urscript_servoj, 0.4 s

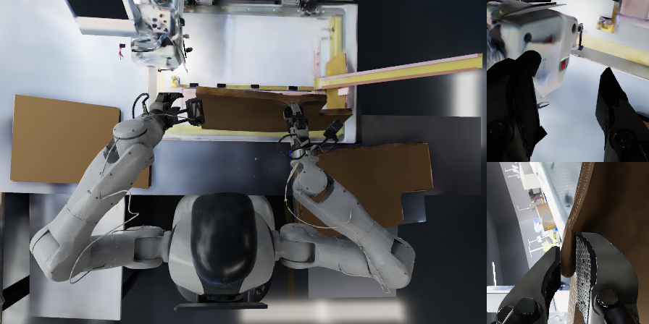R joints -73 36 112 -138 150 2 -42, 437 -214 383, 95 12 -30, -31 3 -95, 9. L joints 89 58 -129 -98 -20 -41 -46, 438 137 425, 55 -25 -80, -84 -10 -54, 32. Camera 268 -19 1421, 0 -4 -100, 1 -100 4
servoj([-1.2736, 0.6360, 1.9551, -2.4141, 2.6222, 0.0296, -0.7346]) # right
rq_move(236) # right
servoj([1.5516, 1.0073, -2.2465, -1.7144, -0.3537, -0.7117, -0.8081]) # left
rq_move(188) # left

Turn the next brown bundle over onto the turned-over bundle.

servoj([-1.1584, 0.8325, 1.8045, -2.4147, 2.7173, -0.0635, -0.5623]) # right
rq_move(255) # right
rq_move(186) # left
